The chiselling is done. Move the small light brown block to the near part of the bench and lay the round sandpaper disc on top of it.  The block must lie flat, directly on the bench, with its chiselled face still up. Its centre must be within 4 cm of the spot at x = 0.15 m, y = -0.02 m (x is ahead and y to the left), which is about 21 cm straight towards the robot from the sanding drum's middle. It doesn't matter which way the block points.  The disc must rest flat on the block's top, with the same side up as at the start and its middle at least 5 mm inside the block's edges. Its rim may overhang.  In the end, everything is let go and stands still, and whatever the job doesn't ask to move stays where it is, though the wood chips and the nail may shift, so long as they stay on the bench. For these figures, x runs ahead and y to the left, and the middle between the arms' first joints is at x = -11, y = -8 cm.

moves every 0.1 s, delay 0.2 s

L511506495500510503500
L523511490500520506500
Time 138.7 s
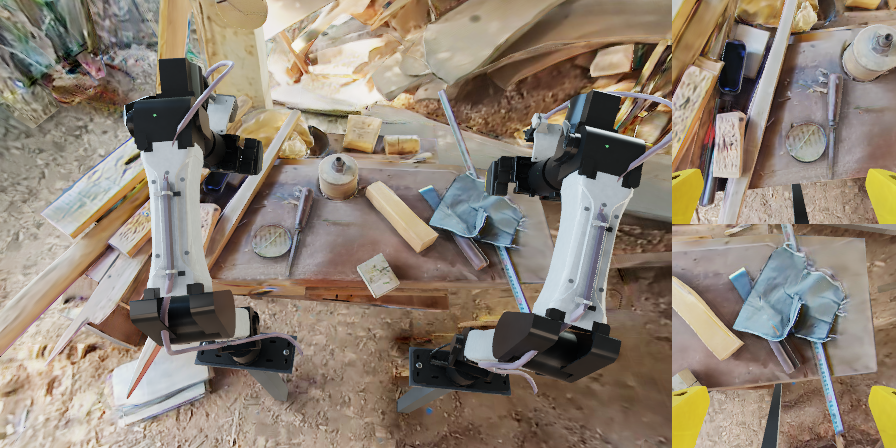C560 R584649362503590543600499494094 L445648369500588548600503493094

L535516484500532509500
L541517482501539511500
L543519481501543512500
L543520482501544513500
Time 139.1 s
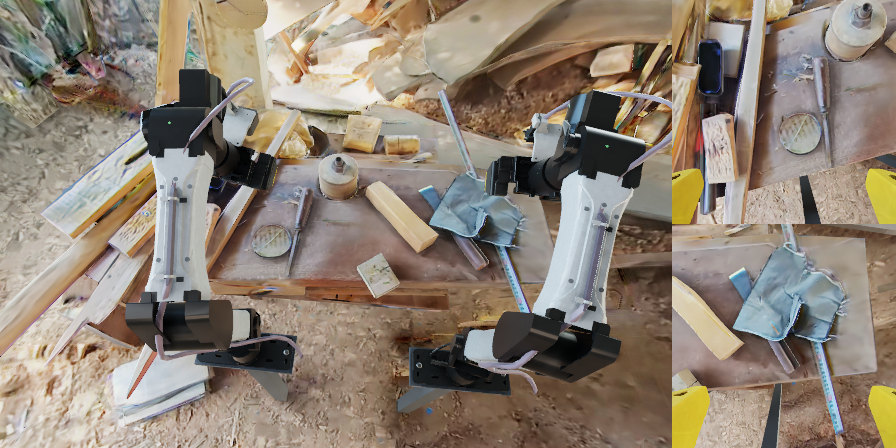C560 R584649362503590543600499494094 L452653366505590544596508472094

L543524483499545514500
L544527485498545514500
L544526485499545514500
L543527485499545513500
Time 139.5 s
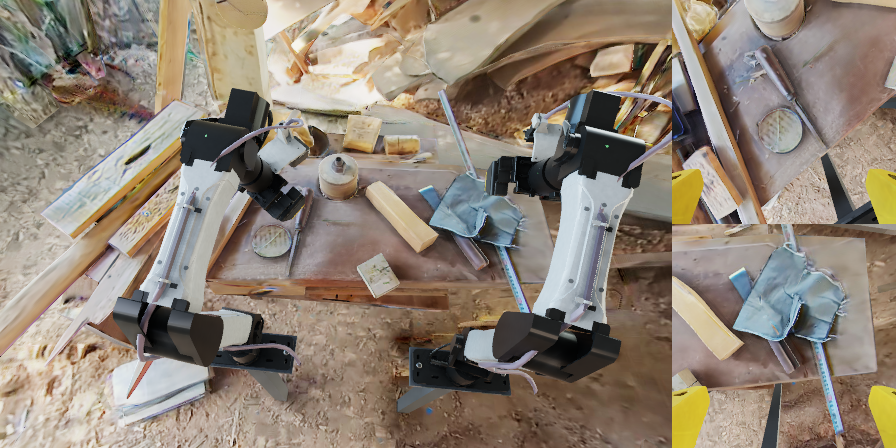C560 R584649362503590543600499494094 L466660362514592537571516431094

L542526483499545513500
L542525482499545513500
L545520485501545512500
L547516487502545510500
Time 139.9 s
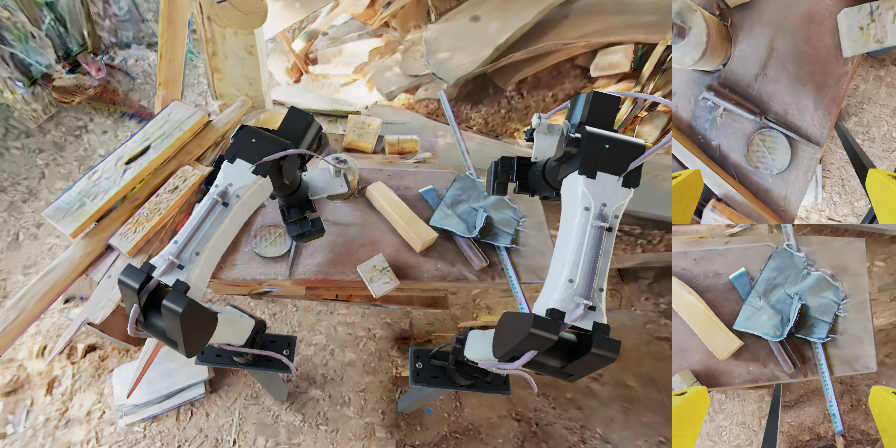C560 R584649362503590543600499494094 L481668358517595525527520406094

L546518487502545510500
L546518488502545509500
L545520488502545508500
L545523488502545508500
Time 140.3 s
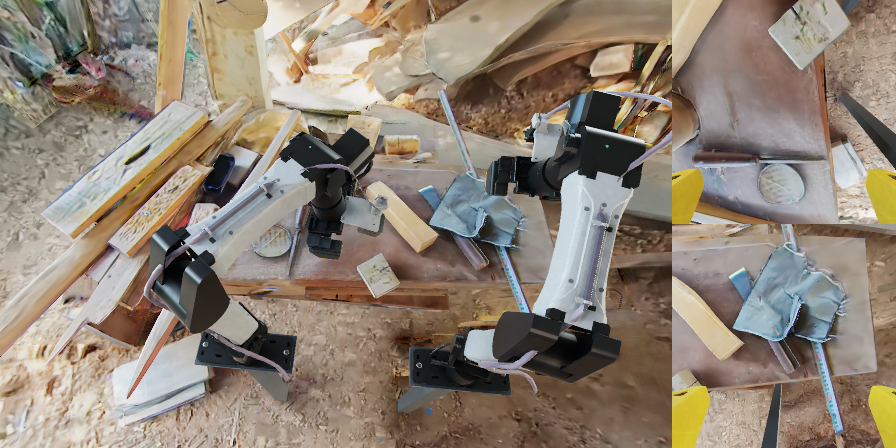C560 R584649362503590543600499494094 L497676354514598514478517404094

L542527489501546509500
L540530489501547509500
L531539490500539508500
L523546489499531507500
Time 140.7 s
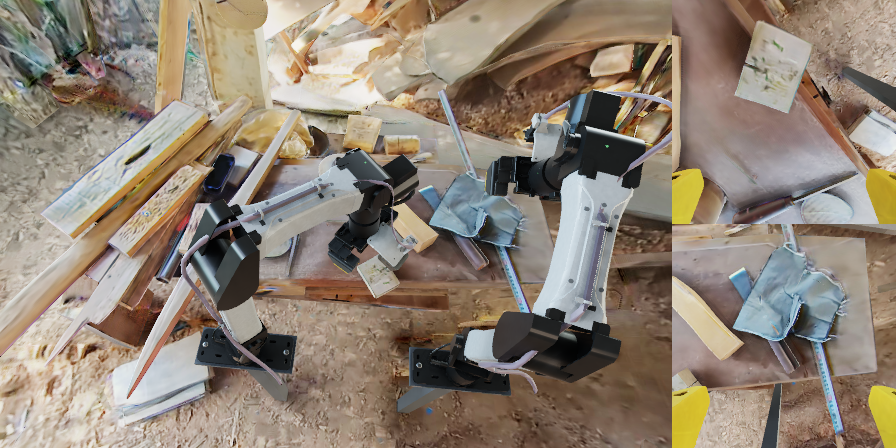C560 R584649362503590543600499494094 L512687351507600506435509425094

L514539493499519504500
L506531495499510502500
L503516498500504500500
L501507498
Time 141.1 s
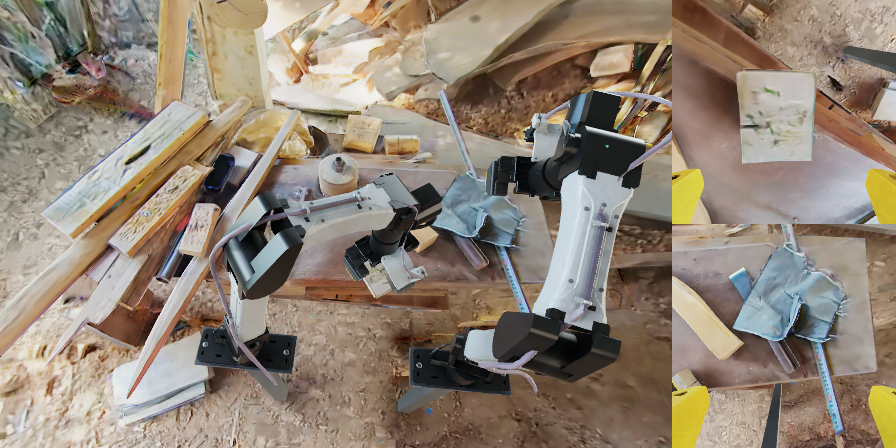C560 R584649362503590543600499494094 L521700349503600504415505447094

L500504498
L501504498
L501503498
L501503498
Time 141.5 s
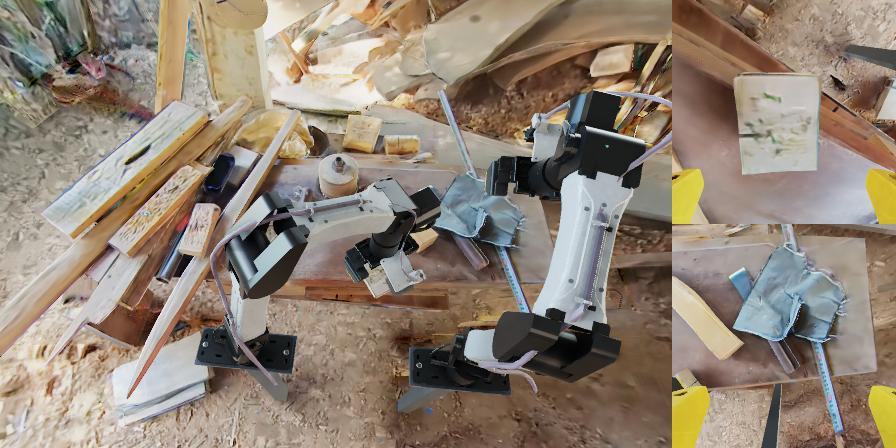C560 R584649362503590543600499494094 L522702349503600504415505448094

L500503498
L500503498
L500502499
hold
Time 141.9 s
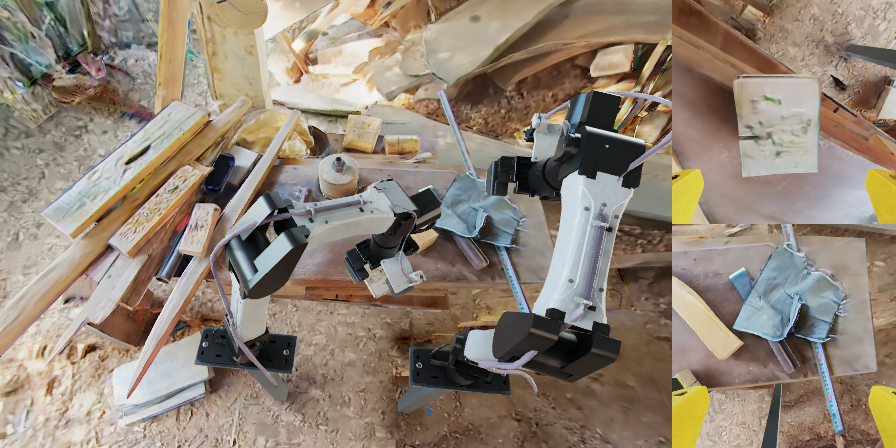C560 R584649362503590543600499494094 L522702349503600504414505449094

hold
hold
hold
hold
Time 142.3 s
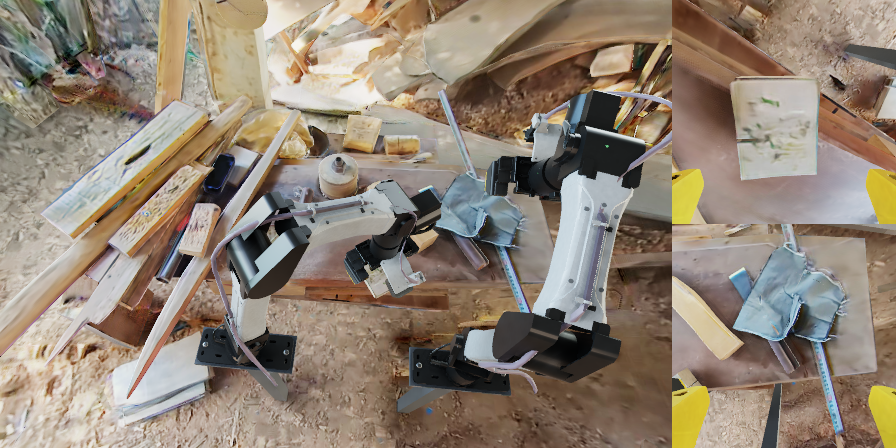C560 R584649362503590543600499494094 L522703348503600504414504449094

L503511500
L505521500499499500500
L502530498
L499533497498498502500
L499526497
L498520497
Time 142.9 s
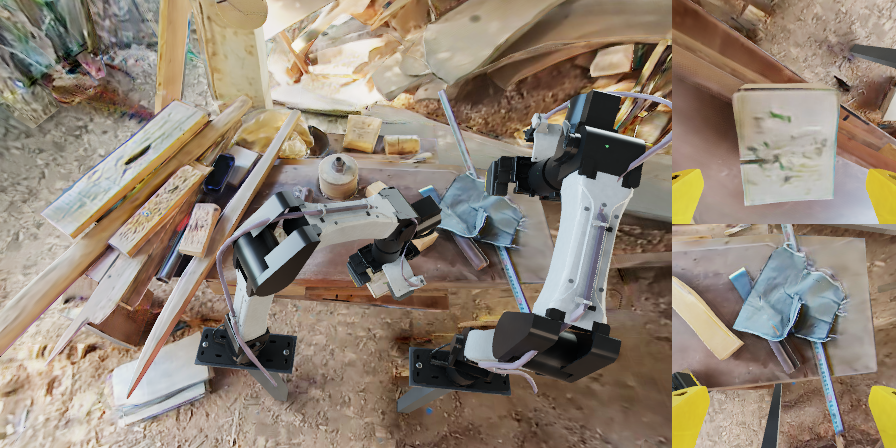C560 R584649362503590543600499494094 L524710349504600504414505450094

L499513497
L499509497
L499505497499498501460
L499502498499498500460
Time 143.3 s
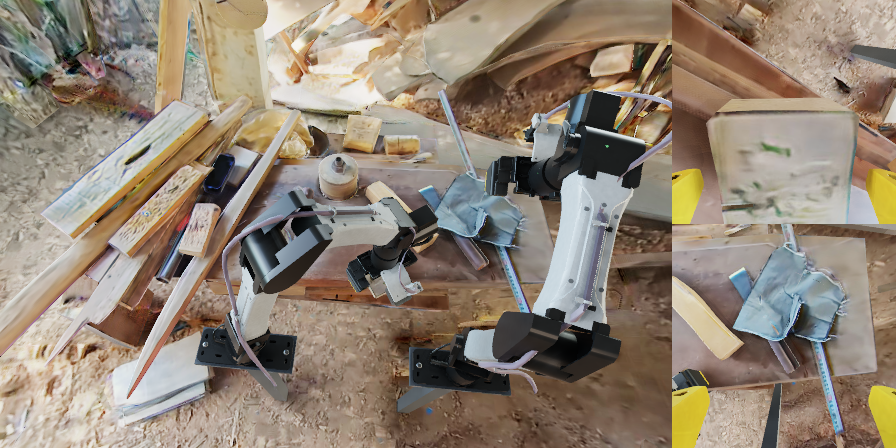C560 R584649362503590543600499494094 L523717349503600504414504450094

L499501499499498500460
L500500499500498500460
L500500499500498500460
L500500499500498500460
